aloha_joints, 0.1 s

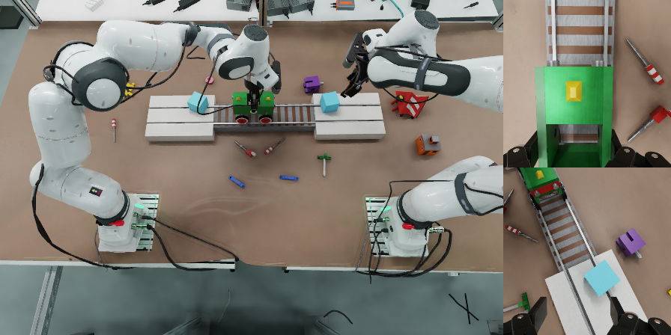R joints 28 -21 -4 -150 16 142 -53, 407 -301 264, 12 28 -95, 92 -40 0, 73. L joints -18 32 -35 -101 23 125 25, 423 31 150, 0 2 -100, -100 -1 0, 71. Camera -248 14 1157, 36 2 -93, 1 -100 -2
[-0.318, 0.561, -0.615, -1.771, 0.400, 2.180, 0.428, 0.82, 0.497, -0.372, -0.067, -2.616, 0.286, 2.473, -0.930, 0.84]

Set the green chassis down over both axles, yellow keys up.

[-0.323, 0.573, -0.610, -1.771, 0.411, 2.190, 0.420, 0.35, 0.497, -0.372, -0.067, -2.616, 0.286, 2.473, -0.930, 0.83]
